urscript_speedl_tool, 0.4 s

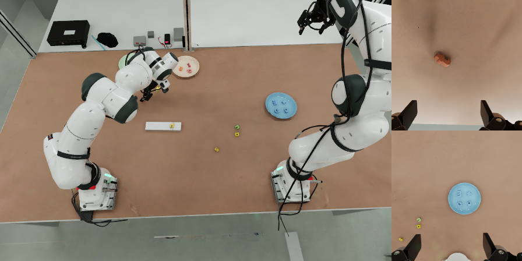R 512 674 825, -1 100 -4, 100 2 4, 89. L -355 1114 805, -67 71 -22, 29 -2 -96, 89. Camera 1197, 0 89 45, 100 0 0

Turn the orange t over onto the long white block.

speedl(in_tool([0.000, 0.000, 0.000, 0.00, 0.00, 0.00]), a=5) # right
rq_move(0) # right
speedl(in_tool([-0.002, -0.004, 0.002, -0.51, -0.01, -0.51]), a=5) # left
rq_move(0) # left
